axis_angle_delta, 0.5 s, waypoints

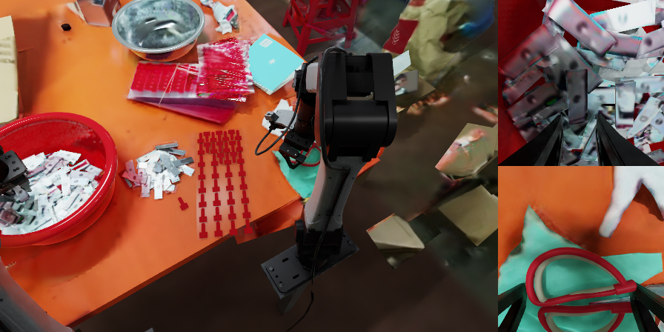R 240 -367 18, -3 3 -100, 45 -89 -4, 98. L 431 276 73, 9 2 -100, 22 -98 0, 34. Camera -117 -1 706, 47 -27 -84, -49 -87 1

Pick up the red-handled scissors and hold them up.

right position: 0.1 0.0 0.0; rotation: 0.90 0.43 -0.01 0.3; gripper: 6.2
left position: 0.0 0.0 0.0; gripper: 3.4
